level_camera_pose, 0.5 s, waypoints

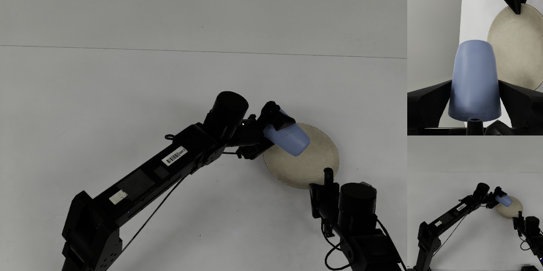R 265 823 344, -17 61 77, -12 -79 60, 5. L 186 723 439, 87 39 29, -36 92 -15, 67. Camera 883, 1 86 51, 100 -1 0
R566706336483561577488421560005 L547681360587539529464592485067

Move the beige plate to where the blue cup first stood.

R585707336498563578500422563000 L558687361590533529479590463027
